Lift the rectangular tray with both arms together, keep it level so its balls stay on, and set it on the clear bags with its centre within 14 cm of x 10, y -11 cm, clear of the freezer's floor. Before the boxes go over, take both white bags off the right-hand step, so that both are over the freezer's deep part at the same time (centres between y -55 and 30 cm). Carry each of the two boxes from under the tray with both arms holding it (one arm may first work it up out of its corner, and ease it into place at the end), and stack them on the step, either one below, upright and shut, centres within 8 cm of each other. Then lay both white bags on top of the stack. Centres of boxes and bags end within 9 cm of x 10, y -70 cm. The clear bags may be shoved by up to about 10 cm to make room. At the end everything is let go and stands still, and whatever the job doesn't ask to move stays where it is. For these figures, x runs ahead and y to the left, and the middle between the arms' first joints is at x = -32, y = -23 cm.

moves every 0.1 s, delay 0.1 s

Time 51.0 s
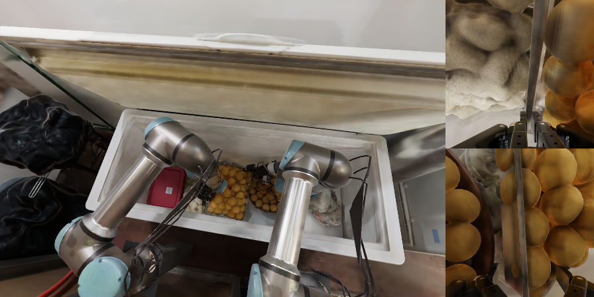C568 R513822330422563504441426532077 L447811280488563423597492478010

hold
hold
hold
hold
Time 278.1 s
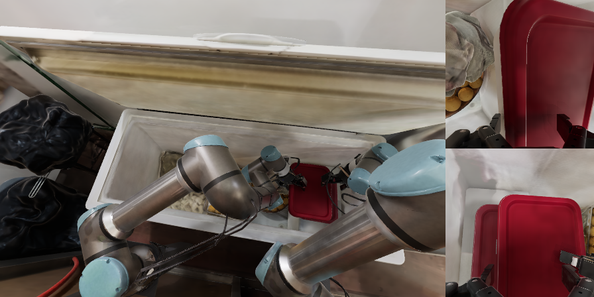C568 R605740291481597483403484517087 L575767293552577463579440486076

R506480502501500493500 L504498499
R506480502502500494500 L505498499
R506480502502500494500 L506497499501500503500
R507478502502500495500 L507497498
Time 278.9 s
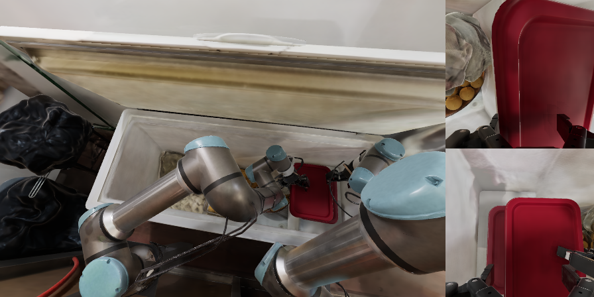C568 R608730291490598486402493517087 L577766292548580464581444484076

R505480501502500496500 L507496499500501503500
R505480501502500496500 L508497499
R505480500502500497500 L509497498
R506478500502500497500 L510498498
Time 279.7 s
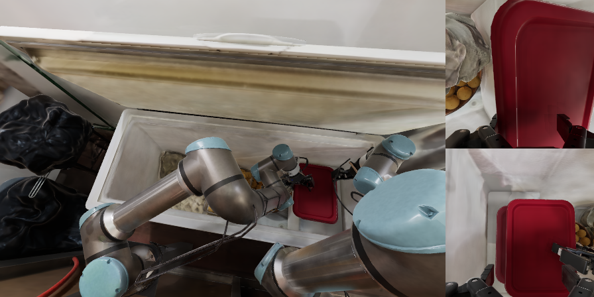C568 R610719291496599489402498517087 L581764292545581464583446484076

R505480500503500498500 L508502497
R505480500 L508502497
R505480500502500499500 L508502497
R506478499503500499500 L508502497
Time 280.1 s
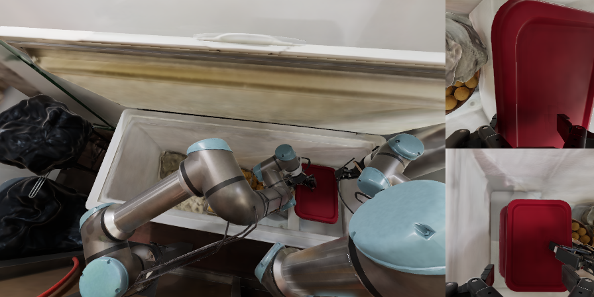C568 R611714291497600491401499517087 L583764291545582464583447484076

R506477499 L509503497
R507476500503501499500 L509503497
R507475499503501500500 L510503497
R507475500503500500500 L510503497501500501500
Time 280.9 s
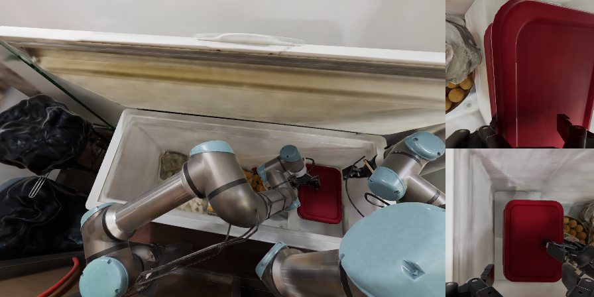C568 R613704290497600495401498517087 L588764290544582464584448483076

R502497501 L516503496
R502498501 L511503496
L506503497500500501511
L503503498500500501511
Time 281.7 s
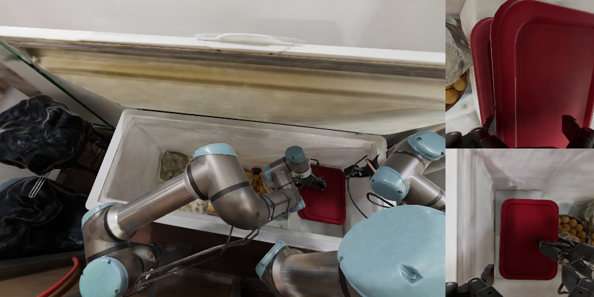C568 R614702290497600495401498517087 L592764289544583464584448483087

hold
hold
hold
hold
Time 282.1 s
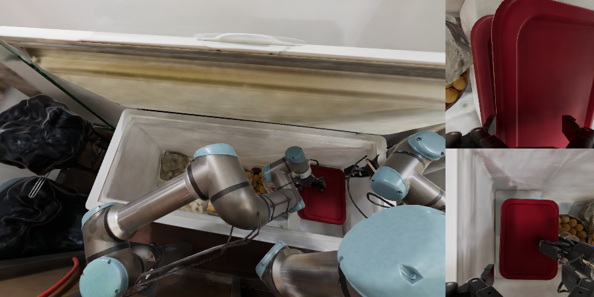C568 R614702290498600495401498517087 L592765289544582464584448483087

hold
hold
L497494502502500500500
L495489502
L495486502503500500500
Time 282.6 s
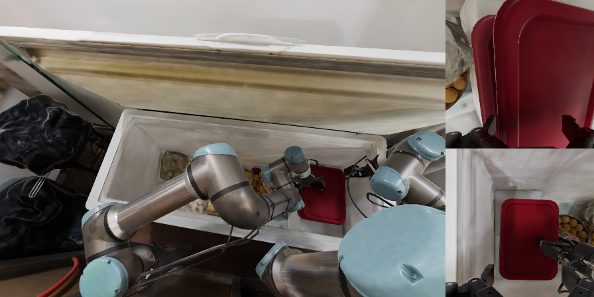C568 R614703290497600495401498517087 L592765289544582464584448484087

L494481503504500500500
L493480503504500500500
L492478503504500500500
L491477502504500500500
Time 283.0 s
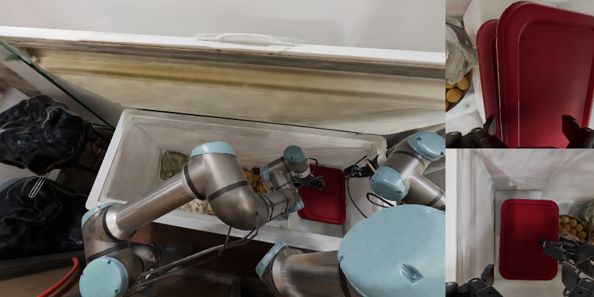C568 R614703290497600495401498517087 L590762290544583466584449482087

L492478502504500500500
L492478502504500502500
L491478501504499504500
L490478501504499506500
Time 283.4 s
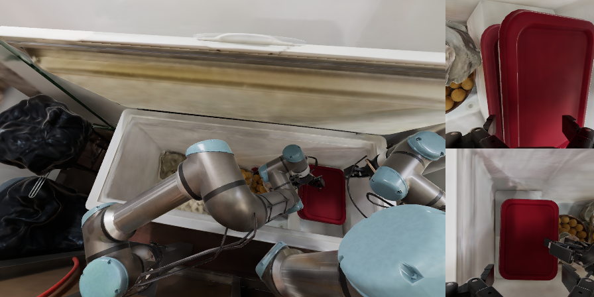C568 R614703290497600495401498517087 L587757290543585469584450481087

L489477501503499507500
L489477501503499508500
L489478502503499507500
L489478502503499508500
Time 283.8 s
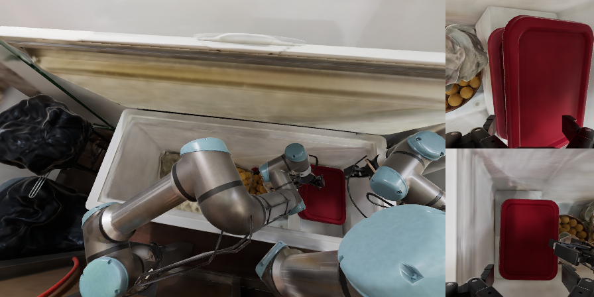C568 R614703290497600495401498517087 L585752291539588471587455481087

L489478502503498509500
L489479501503498509500
L489480501503498509500
L490481501503498509500
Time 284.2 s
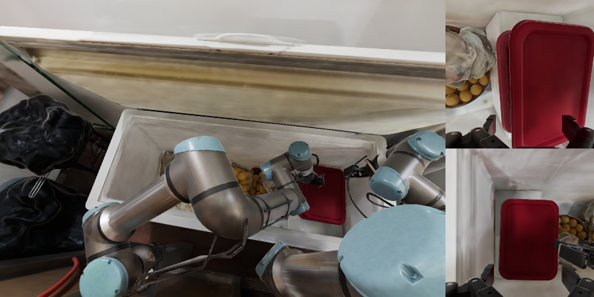C568 R614703290497600495401498517087 L582747292533591474590462481087

L491482501502499508500
L492484501502499507500
L493486500502499507500
L494486500502499506500
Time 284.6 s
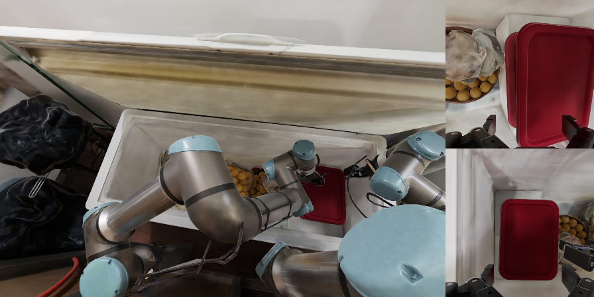C568 R614703290497600495401498517087 L579744292527593476593468482087

L495487500502499506500
L496488501502499505500
L497488501502499504500
L497489501501499504500
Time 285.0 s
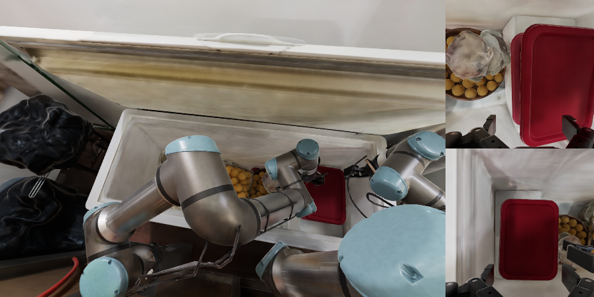C568 R614703290497600495401498517087 L577741292522595477595474482087

L498490500501500503500
L498491500501500503500
L498491500501500503500
L499492500
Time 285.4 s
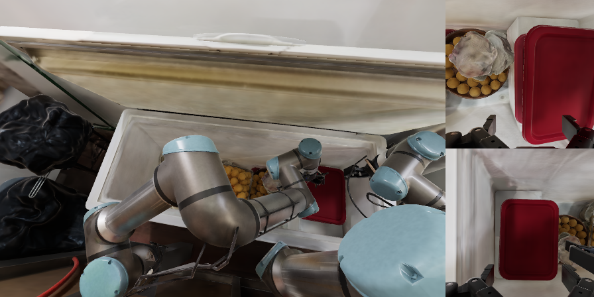C568 R614703290497600495401498517087 L576739292519596478596477483087

L499492500501500502500
L499493500501500502500
L499493500
L500493500501500502500
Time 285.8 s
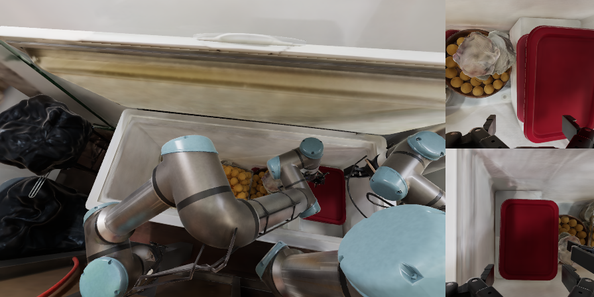C568 R614703290497600495401498517087 L575738292518596479596479483087

L500493500
L500493500501499502500
L500493500
L500493500501499502500
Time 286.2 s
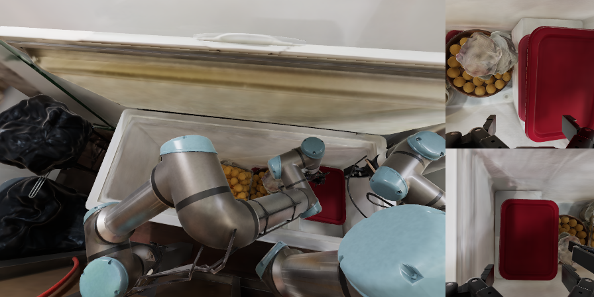C568 R614703290497600495401498517087 L575737293516596479597480483087

L500493500
L500493500
L500494500501500502500
L500495500
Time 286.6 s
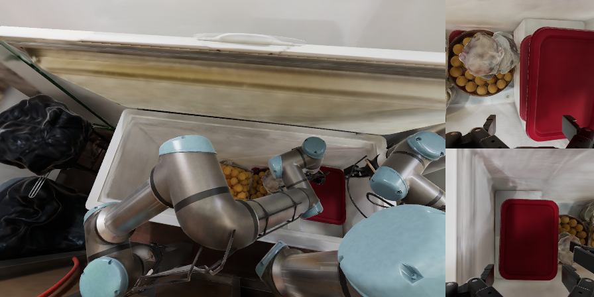C568 R614703290497600495401498517087 L574736293515597479597482484087

L501496500
L501496500
L502496499
L502496499
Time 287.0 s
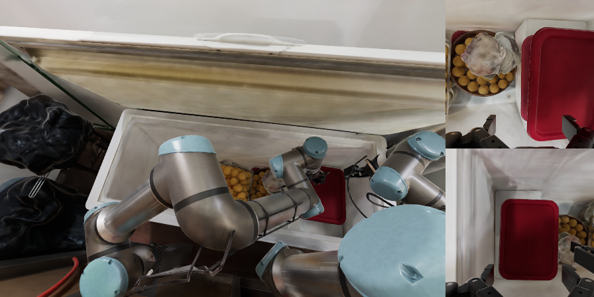C568 R614703290497600495401498517087 L574736293514597480597483484087

L502497499
L501498500
hold
hold
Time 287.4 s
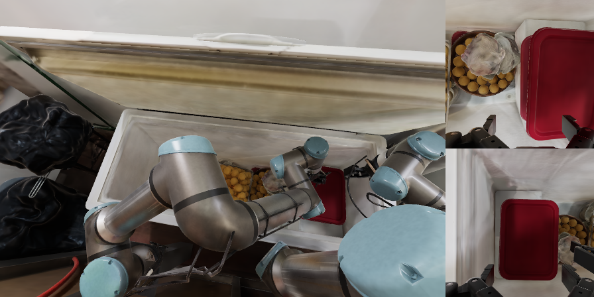C568 R614703290497600495401498517087 L574735293513597480597483484087

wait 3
L494500501
L488500502
L482499503
L478499504
L480499504500500501500
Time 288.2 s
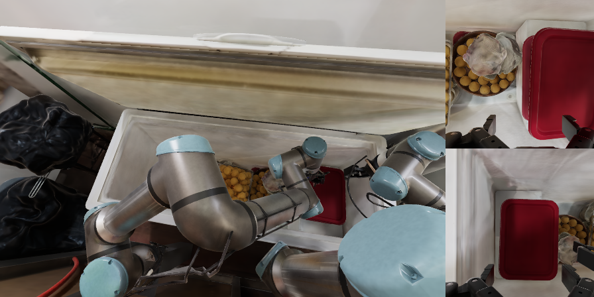C568 R614703290497600495401498517087 L572735293513597480597483483087

L479499504
L478499504
L477499505
L476498505501500501500
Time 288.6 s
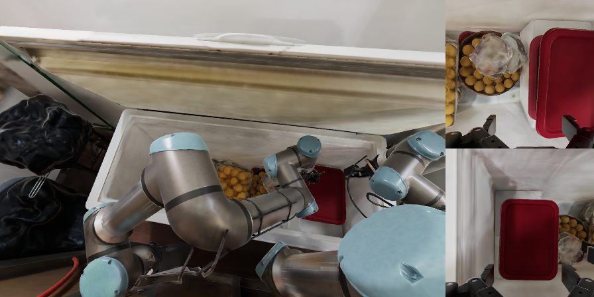C568 R614703290497600495401498517087 L567735294513597480597484483087

L475498505
L475498505
L474498505501500502500
L476499505
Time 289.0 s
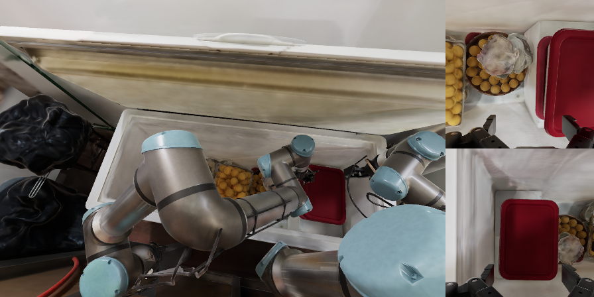C568 R614703290497600495401498517087 L562734295512597481597484483087

L476499505
L476499505
L476499505
L475499505
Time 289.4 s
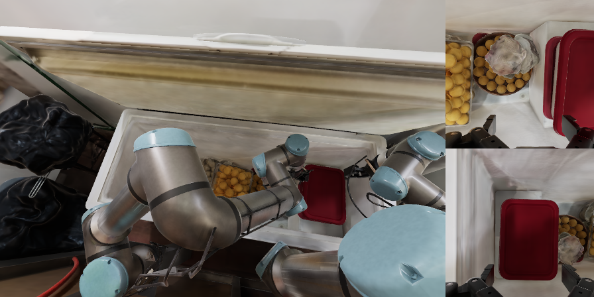C568 R614703290497600495401498517087 L556734296511598481597486483087

L475499505500500501500
L475498505
L475498505500500502500
L477498504
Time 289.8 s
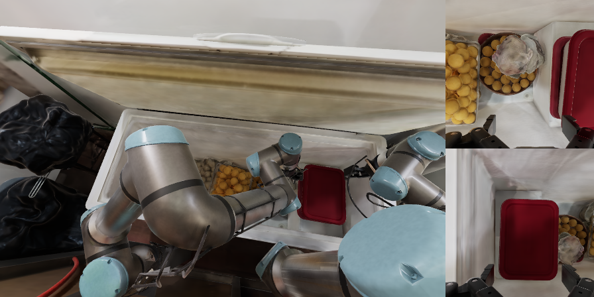C568 R614703290497600495401498517087 L550733297510598481598486483087

R497502501500501499477 L476499504
R494504501500501499477 L476499504
R491506502500500499477 L475499504501499501500
R489507501 L475499505
